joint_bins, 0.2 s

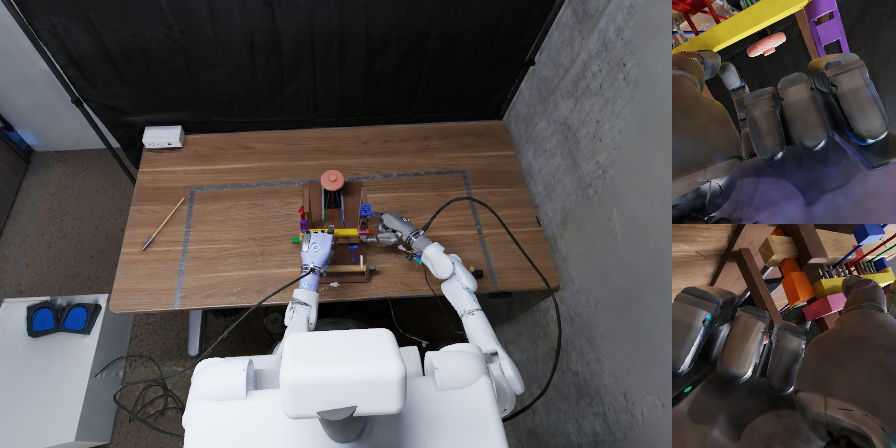R joints -64 -34 -7 -95 -14 21 19, 516 -106 112, 6 76 -64, -100 4 -5, 38, tips -64 -142 237, -60 -189 237, -27 -148 136, -6 -149 133, 15 -156 127. L joints 79 6 27 -112 100 14 10, 496 -6 131, 67 -21 -71, 74 18 65, 1, tips -47 167 223, -47 174 223, -23 156 128, -5 159 123, 14 165 116. Camera -113 17 1304, 48 -2 -87, -4 -100 0

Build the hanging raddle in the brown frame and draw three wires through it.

126 124 133 125 132 128 131 111 128 128 128 128 128 128 128 128 128 128 128 128 128 128 128 139 140 119 108 118 122 114 5 128 128 128 128 128 128 128 128 128 128 128 128 128 128 128
